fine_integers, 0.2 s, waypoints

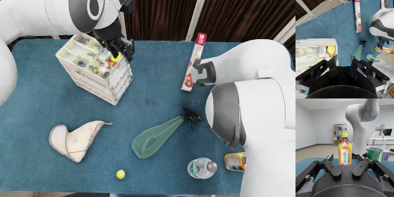R 293 -342 119, -99 -15 -5, -15 99 0, 85. L 516 87 300, -10 -21 -97, -45 -86 24, 45. Camera 164 -11 855, 36 1 -93, 5 -100 1
29300,-34189,11917,1185,-16171,1135,8498,51629,8664,30002,28231,-6954,-697,4537

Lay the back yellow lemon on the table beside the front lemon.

29305,-34197,11911,1187,-16170,1136,8500,52811,9231,29444,28337,-6540,-828,4544
